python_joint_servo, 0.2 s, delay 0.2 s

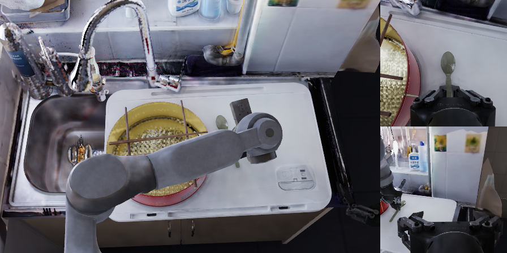R joints -105 58 71 134 41 -33 -22, 421 -348 160, 93 24 -27, 25 -97 2, 102. L joints 159 85 -108 -70 -157 3 -76, 603 -69 12, 41 10 -91, 24 -97 0, 12. Camera 95 64 1095, 46 -2 -89, -5 -100 0
right.servo_j([-1.830, 1.018, 1.243, 2.334, 0.715, -0.580, -0.385])
right.gripper.move(0.102)
left.servo_j([2.777, 1.487, -1.888, -1.223, -2.749, 0.053, -1.323])
left.gripper.move(0.012)

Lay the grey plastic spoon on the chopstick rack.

left.servo_j([2.757, 1.484, -1.895, -1.234, -2.762, 0.053, -1.337])
left.gripper.move(0.000)
